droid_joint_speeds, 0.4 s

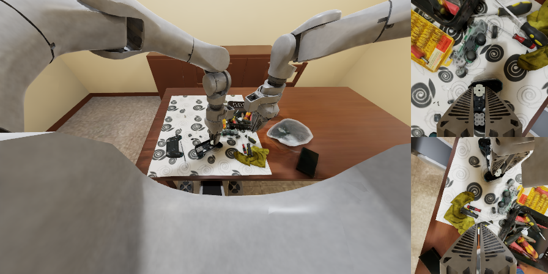R joints 36 -58 -131 -127 23 -39 62, 167 -211 124, 0 0 -100, 94 34 0, 4. L joints -15 8 118 -84 -125 63 19, 175 -14 27, 0 0 -100, -87 -49 0, 28. Base. Head 0 51. Camera -238 25 560, 64 1 -77, 0 -100 -1

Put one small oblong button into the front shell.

[0.00, 0.00, 0.00, 0.00, 0.00, 0.00, 0.00, 0.96, -0.01, -0.01, 0.01, 0.00, 0.00, 0.00, -0.01, 0.64, 0.000, 0.000, 0.000, 0.00, 0.00]
